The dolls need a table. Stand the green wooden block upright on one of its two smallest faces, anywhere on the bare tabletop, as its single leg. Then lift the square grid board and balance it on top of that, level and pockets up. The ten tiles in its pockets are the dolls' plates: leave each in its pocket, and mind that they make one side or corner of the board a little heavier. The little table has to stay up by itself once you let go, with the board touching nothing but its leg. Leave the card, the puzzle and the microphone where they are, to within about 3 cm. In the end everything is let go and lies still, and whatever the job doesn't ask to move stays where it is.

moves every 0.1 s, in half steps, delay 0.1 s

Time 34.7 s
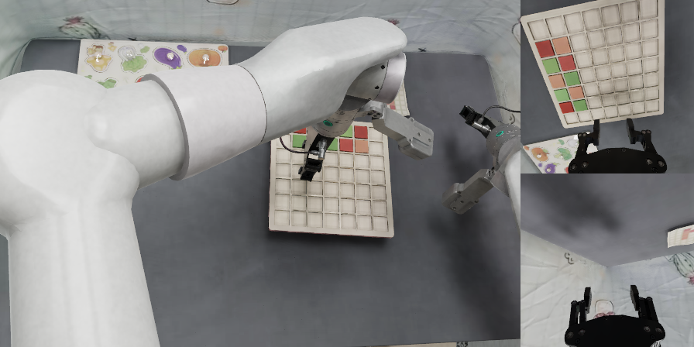C568 R632683349530571564410500543057e638655234 L545677322500600500484500401039e481587283

hold
hold
hold
hold
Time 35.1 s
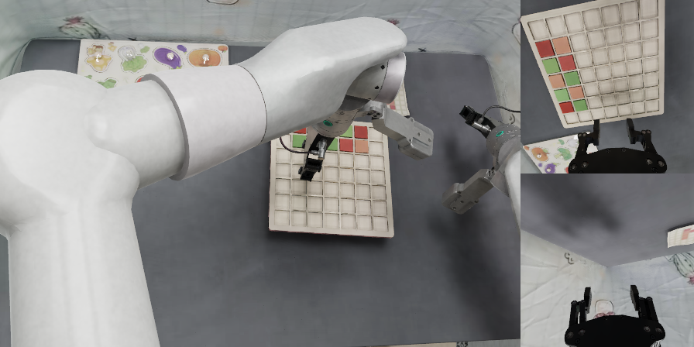C568 R632683349530571564410500543057e638655234 L545677322500600500484500401039e481587283

hold
hold
hold
hold
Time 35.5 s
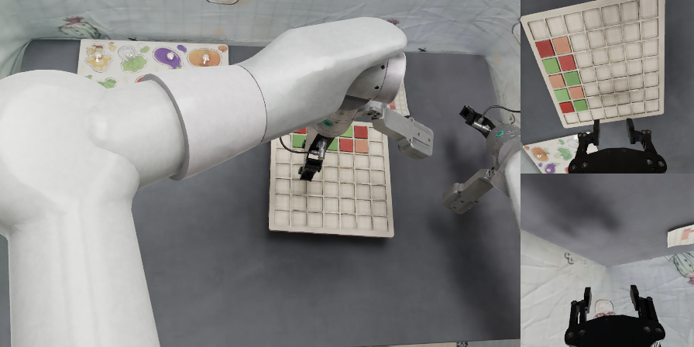C568 R632683349530571564410500543057e638655234 L545677322500600500484500401039e481587283

done
